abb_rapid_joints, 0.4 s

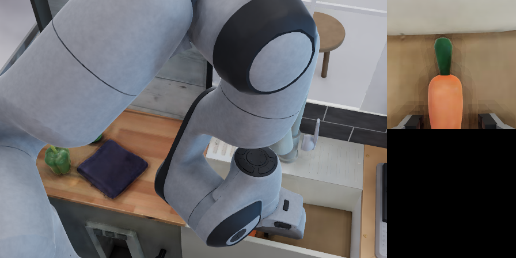R joints -49 51 -4 -143 -16 201 10, 263 -295 53, 11 -6 -99, -3 -100 5, 51. Camera -229 -294 949, 62 16 -77, 25 -97 0
MoveAbsJ [-49.2,50.8,-3.6,-142.9,-15.9,200.7,10.4], vmax, fine, tool0;
g_MoveTo 51.2;

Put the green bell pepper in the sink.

MoveAbsJ [-52.3,30.7,-1.0,-154.5,-18.4,191.1,11.4], vmax, fine, tool0;
g_MoveTo 51.8;
